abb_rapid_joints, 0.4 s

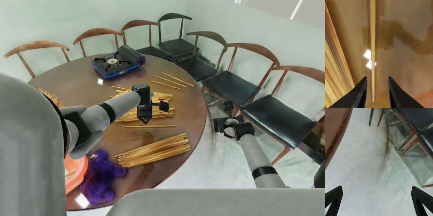R joints 6 13 0 -97 0 40 0, 585 -269 30, 73 -11 -67, 2 -98 18, 89. L joints -36 19 -47 -72 -38 35 -73, 569 131 65, 0 0 -100, -100 -4 0, 27. Torso joints 699. Base. Camera 64 61 662, 70 -1 -71, -1 -100 1
T_ROB_R: MoveAbsJ [6.5,13.4,-0.3,-97.0,0.3,39.8,0.0], vmax, fine, tool0;
T_ROB_R: g_MoveTo 89.0;
T_ROB_L: MoveAbsJ [-35.8,19.0,-46.5,-72.0,-38.4,34.7,-73.5], vmax, fine, tool0;
T_ROB_L: g_MoveTo 27.0;
Set_torso [699.5];
Set_base [0.0,0.0,0.0];

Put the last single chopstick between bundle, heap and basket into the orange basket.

T_ROB_L: MoveAbsJ [-34.8,13.2,-44.2,-64.2,-41.2,31.5,-71.6], vmax, fine, tool0;
T_ROB_L: g_MoveTo 28.0;
